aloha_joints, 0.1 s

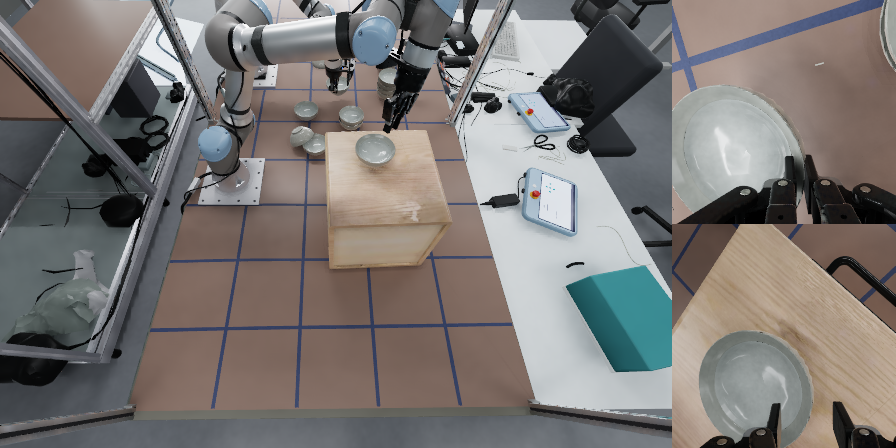R joints 72 -69 53 -67 -105 -151, 590 -495 420, -20 -21 -96, 67 68 -29, 39. L joints -115 -106 -110 -57 105 -12, 442 97 105, 6 27 -96, -24 -93 -28, 9. Camera 415 -1128 997, 2 48 -88, 100 -1 2
[-2.014, -1.848, -1.925, -0.996, 1.829, -0.201, 0.11, 1.264, -1.208, 0.926, -1.169, -1.838, -2.640, 0.44]

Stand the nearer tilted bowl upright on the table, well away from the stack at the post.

[-2.030, -1.892, -1.951, -0.931, 1.843, -0.221, 0.00, 1.264, -1.208, 0.926, -1.169, -1.838, -2.640, 0.45]
